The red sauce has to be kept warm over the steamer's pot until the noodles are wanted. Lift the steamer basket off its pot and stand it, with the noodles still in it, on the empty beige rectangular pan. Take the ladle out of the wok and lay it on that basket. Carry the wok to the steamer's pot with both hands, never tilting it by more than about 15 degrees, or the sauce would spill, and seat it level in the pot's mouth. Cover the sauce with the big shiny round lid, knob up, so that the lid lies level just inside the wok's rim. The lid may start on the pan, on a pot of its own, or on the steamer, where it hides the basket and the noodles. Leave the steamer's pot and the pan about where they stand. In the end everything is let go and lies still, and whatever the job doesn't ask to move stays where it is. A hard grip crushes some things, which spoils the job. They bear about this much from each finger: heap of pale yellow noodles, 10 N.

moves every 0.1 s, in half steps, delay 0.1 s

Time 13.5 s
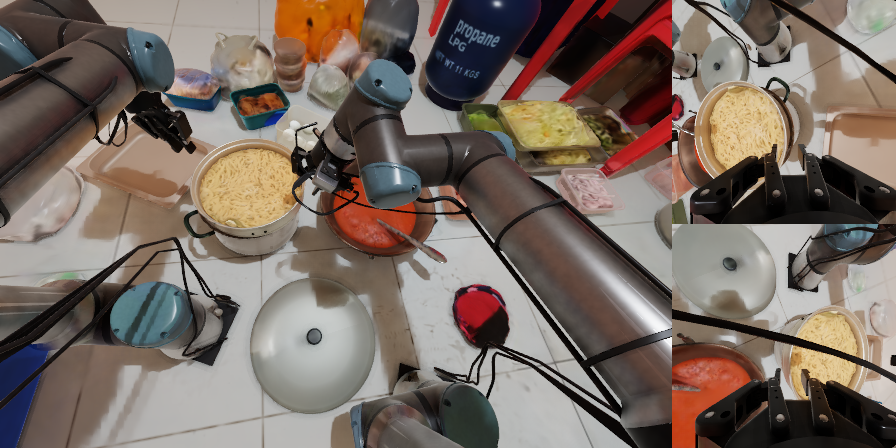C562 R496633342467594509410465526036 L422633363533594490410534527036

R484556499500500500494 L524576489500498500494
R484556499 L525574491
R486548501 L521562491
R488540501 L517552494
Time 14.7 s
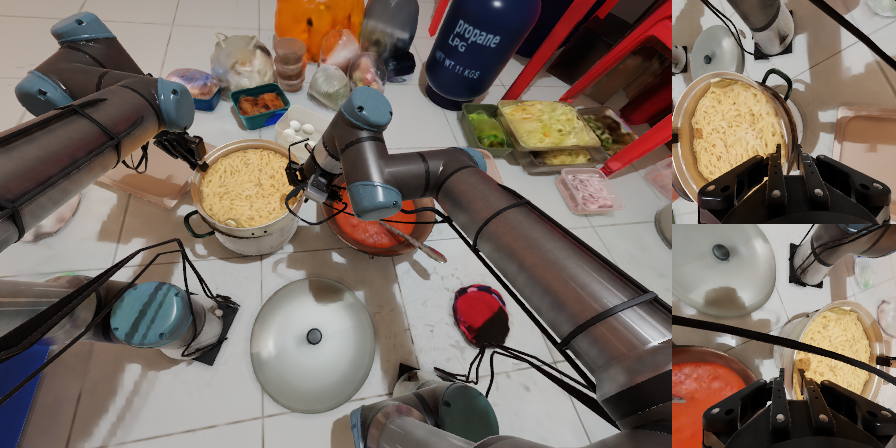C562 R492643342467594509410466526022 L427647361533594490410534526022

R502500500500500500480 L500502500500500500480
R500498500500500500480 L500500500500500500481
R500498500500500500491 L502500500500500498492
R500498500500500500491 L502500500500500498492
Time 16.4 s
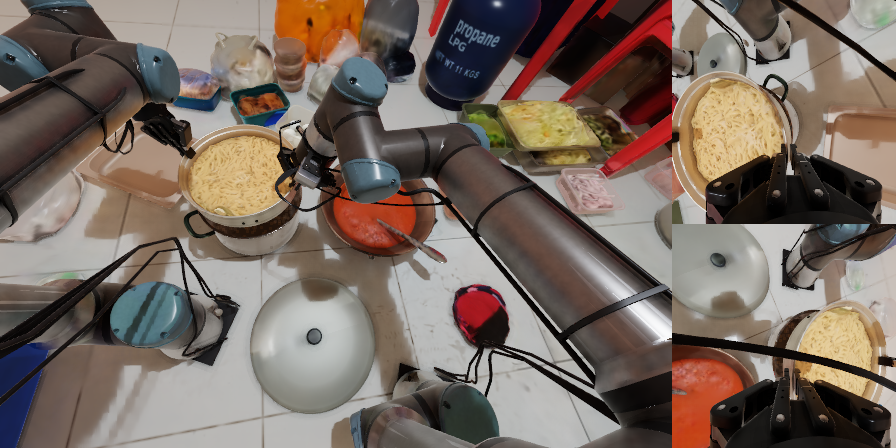C562 R487633345467594509410466526010 L421637364533594490410534526009

R306462589501500504491 L308456587
R293474594 L295468592
R286482598501500506491 L287476595501500504491
R283496596 L285490596
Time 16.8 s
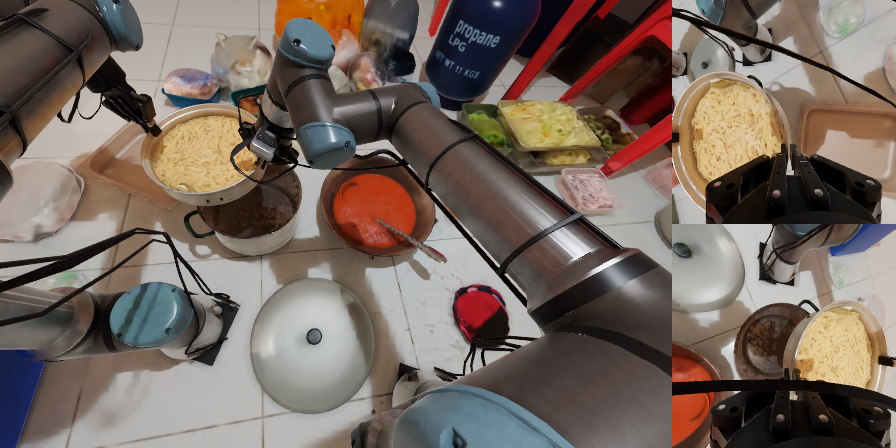C562 R465629356466594510410465526010 L399631375531594490409533526009

R281508597 L283500596501500504491
R283528596501500506491 L285520596
R285544596 L287536593499500504491
R293570592 L294562590
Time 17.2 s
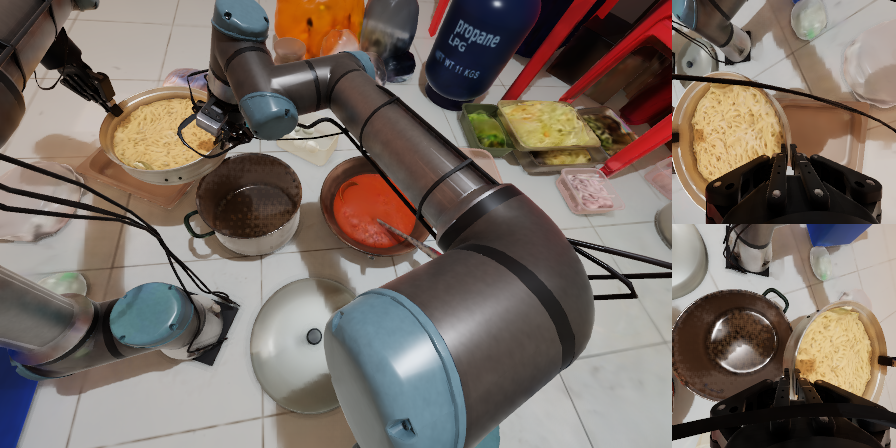C562 R439629368464593510411463526010 L373631387530595491409531526009

R300590588501500504491 L302582586499500504491
R324612577 L326606575
R347626566501500504491 L348620566
R383626548 L388624549
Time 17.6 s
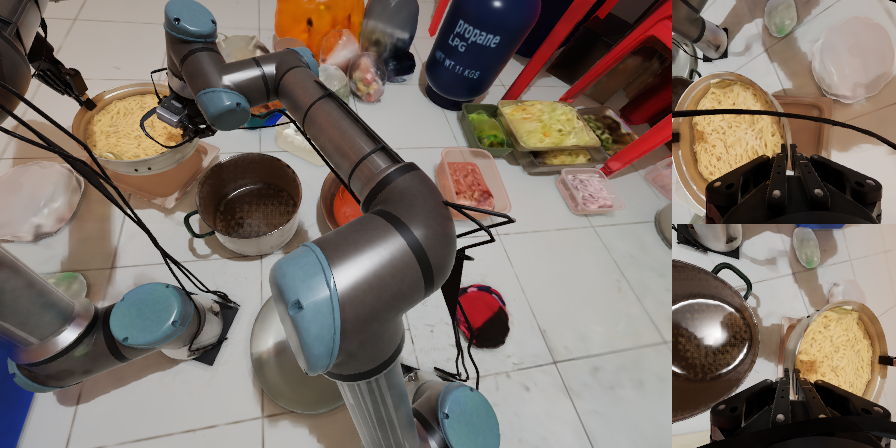C562 R416640379463592510411462526010 L350640398528595490408530526010

R415622535 L419620534
R447600522 L449598519
R468576511 L470578511
R483548506 L484550503
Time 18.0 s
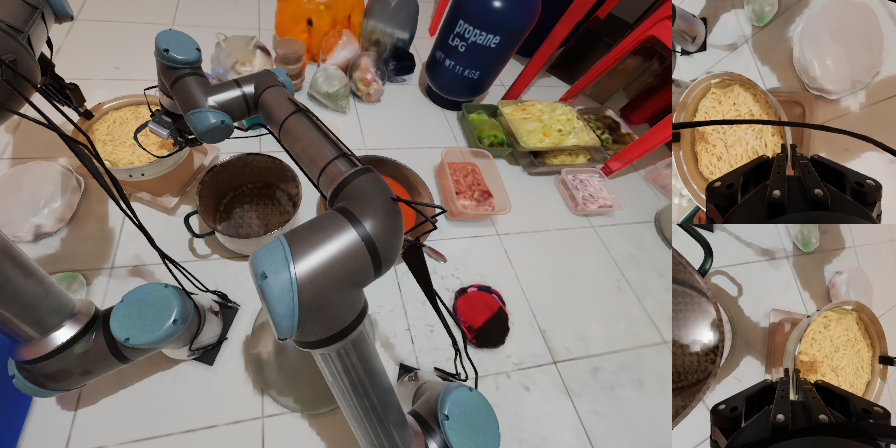C562 R405654384462592510412461527010 L339654403528595490408530526010

R490528502 L492530500
R494514501 L496516499
R496506501 L498508498
R496502501 L498504498
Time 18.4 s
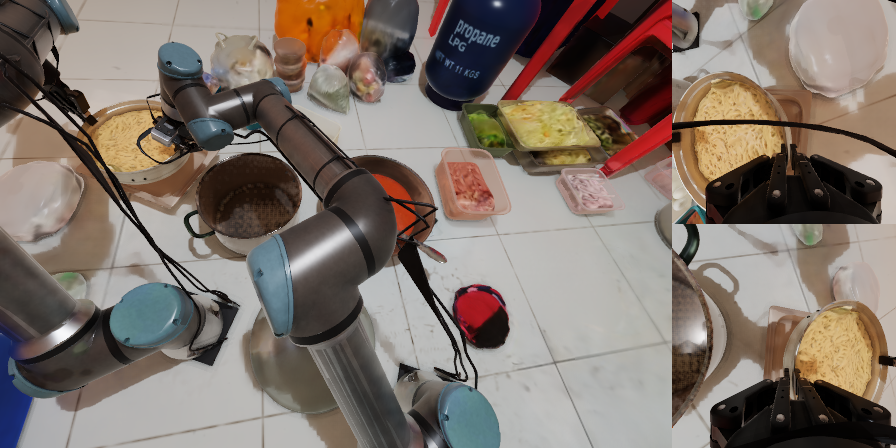C562 R404659384462592510412461526010 L338659403528596491408530526010

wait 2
R498496500
R498496500
R498496500
R498496500
R498496500
R498496500
R498496500
R498504500 L500508500
R500512500 L502516500
R500524502 L502526500
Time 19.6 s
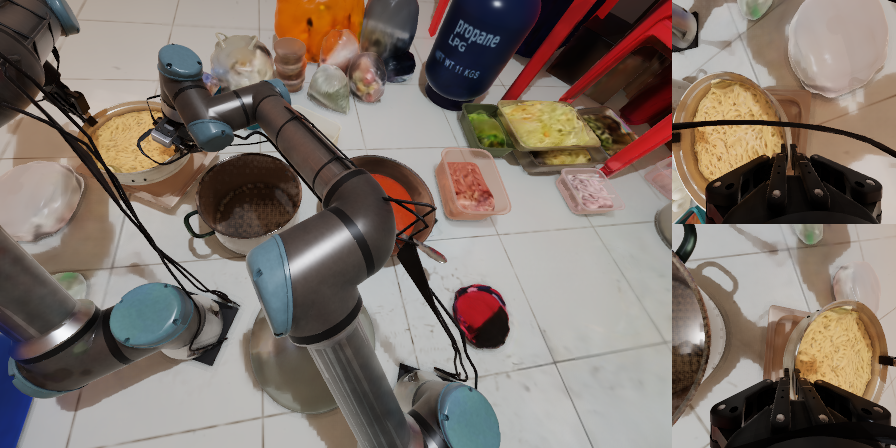C562 R403660384462592510412461526010 L337660403528596490408529526010

R500532502 L502534500
R500532502 L502534500
R500530502 L502532500
R500522502 L502524500
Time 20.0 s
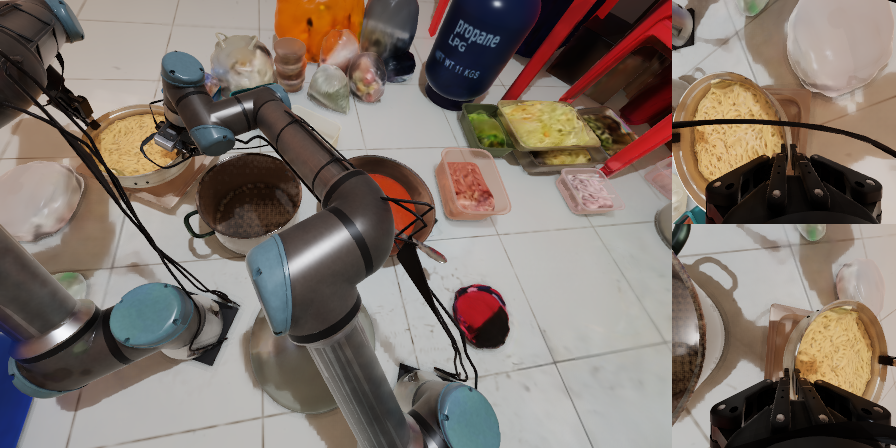C562 R403664384462592510412461526010 L337664403528596491408529526010

R500514502 L502516500
R500508502 L502508500
L502504500
R500500502500500500521 L502500500500500502521
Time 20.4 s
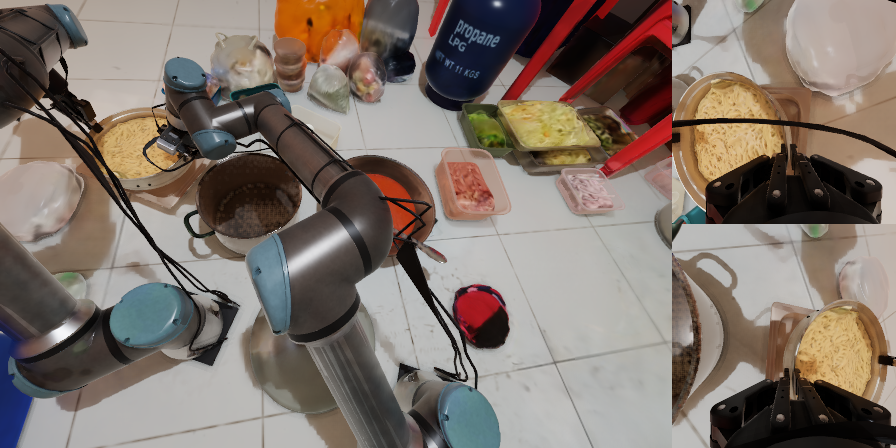C562 R403666384462592510412461526010 L337666403528596491408529526010

R500498502500500500521 L502500500500500502521
R500496502500500500521 L502498502500500502521
R500494502500500502521 L502496502500500500521
R502496500500500500510 L500494502500500500509
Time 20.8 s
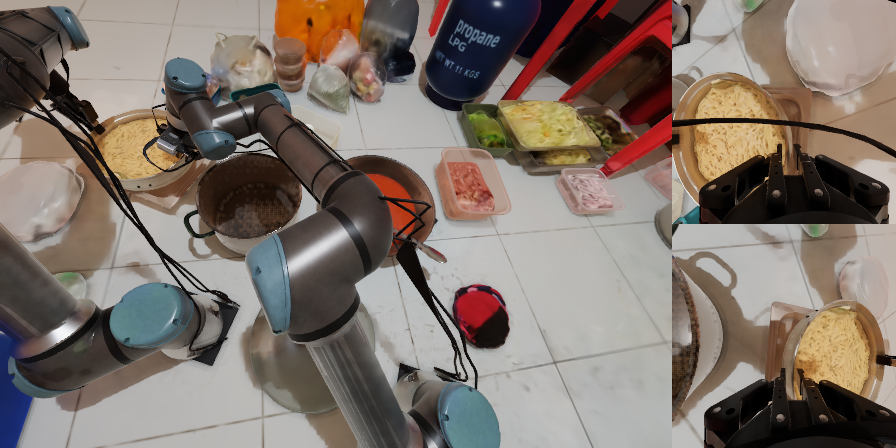C562 R403666385462592510412461526026 L338667403528596490408529526026

L500494502
L500494502
R502496502
R502496502
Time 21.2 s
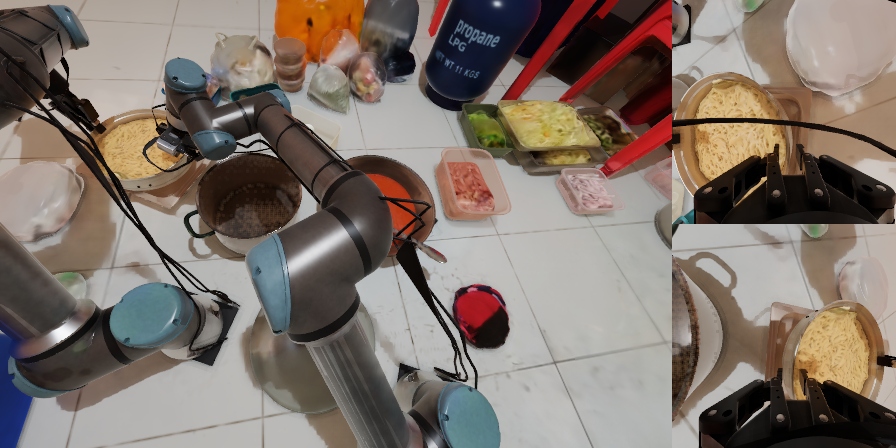C562 R403666384462592510412461526030 L338666403528596490408529526030

hold
hold
hold
hold
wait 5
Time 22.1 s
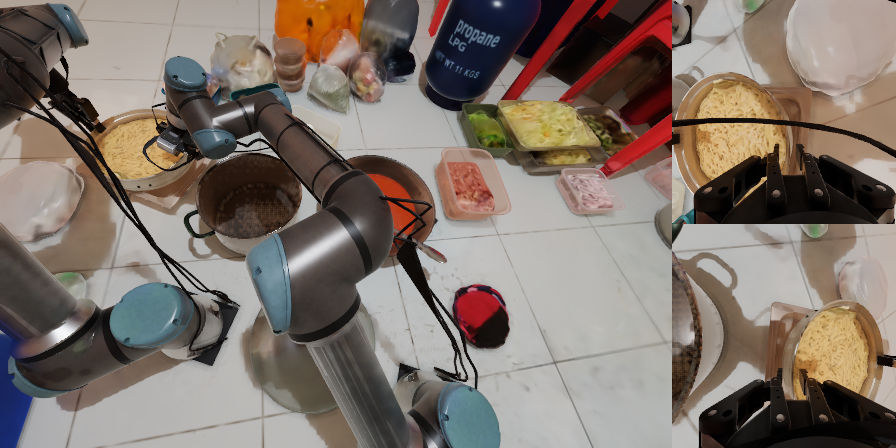C562 R403666385462592510412461526030 L338666403528596490408529526030

R505490497 L498496500
R511476496 L496490501
R531438491 L490472502
R548406487 L486454503
R589380477500494498500 L480434500
R626366467499488496500 L474420495
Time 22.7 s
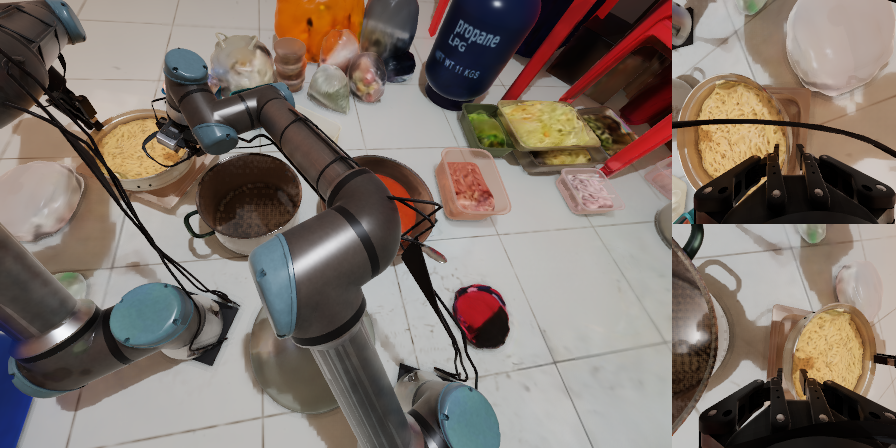C562 R405661384462592510412461526030 L337664404528596490408529526030

R666380454500480492500 L472410475
R695396445502474489500 L468406456
R716426439503466487500 L467408423
R729450434503462485500 L466410399
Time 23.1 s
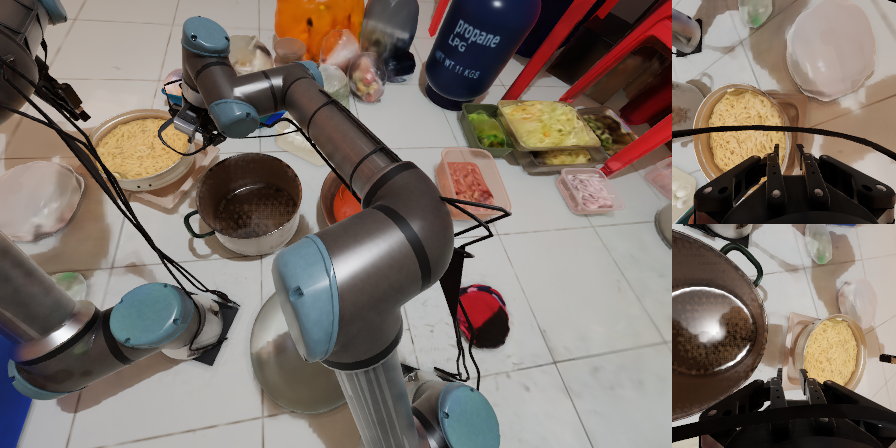C562 R424644380464593508409463520030 L334654401528596490408530526030

R735472431504458483506 L467418376500500502506
R738488428504454483506 L468424362500500500506
R740500425504452481508 L471434357500500500506
R742508425504450481508 L473440356500500500506
